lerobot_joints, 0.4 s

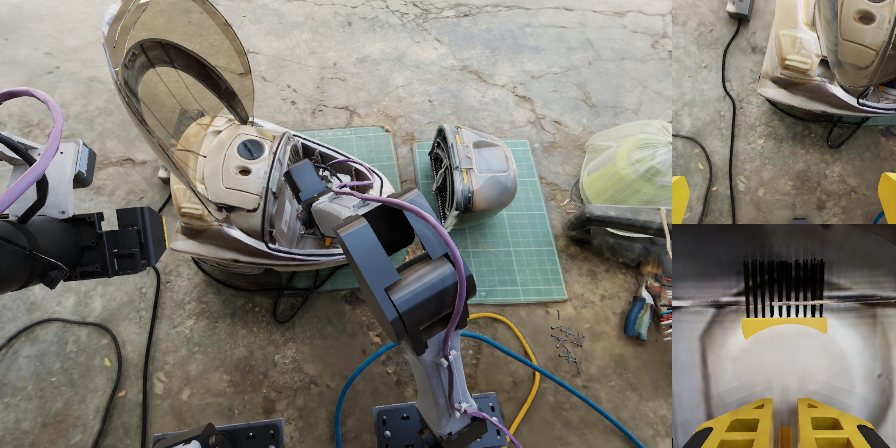R joints 23 127 72 -20 13 38, 407 -45 60, 31 -11 -94, -29 -96 2, 7. L joints 12 77 97 -84 7 12, 272 221 428, 44 -2 -90, -2 -100 2, 93. Camera 104 -21 823, 36 -4 -93, -11 -99 0
{"right_j1.pos": 23.2, "right_j2.pos": 127.3, "right_j3.pos": 71.9, "right_j4.pos": -20.0, "right_j5.pos": 13.1, "right_j6.pos": 38.0, "right_grip.pos": 8, "left_j1.pos": 12.4, "left_j2.pos": 77.1, "left_j3.pos": 97.0, "left_j4.pos": -84.3, "left_j5.pos": 6.9, "left_j6.pos": 11.9, "left_grip.pos": 100}

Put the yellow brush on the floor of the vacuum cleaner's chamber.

{"right_j1.pos": 23.3, "right_j2.pos": 127.7, "right_j3.pos": 71.3, "right_j4.pos": -18.8, "right_j5.pos": 12.8, "right_j6.pos": 37.5, "right_grip.pos": 0, "left_j1.pos": 12.4, "left_j2.pos": 77.1, "left_j3.pos": 97.0, "left_j4.pos": -84.3, "left_j5.pos": 6.9, "left_j6.pos": 11.9, "left_grip.pos": 100}
